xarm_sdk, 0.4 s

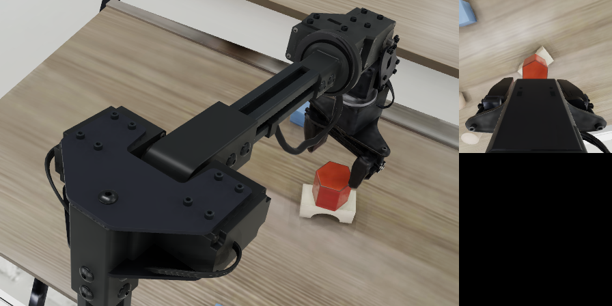R 351 -44 104, -2 0 -100, -36 -93 1, 51. Camera -23 -120 583, 54 29 -79, 48 -88 0
arm.set_servo_cartesian([350.9, -44.3, 103.7, 179.4, 1.0, -21.0])
arm.set_gripper_position(842)

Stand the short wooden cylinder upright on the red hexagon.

arm.set_servo_cartesian([355.5, -14.0, 109.8, 179.5, 6.4, -20.4])
arm.set_gripper_position(850)
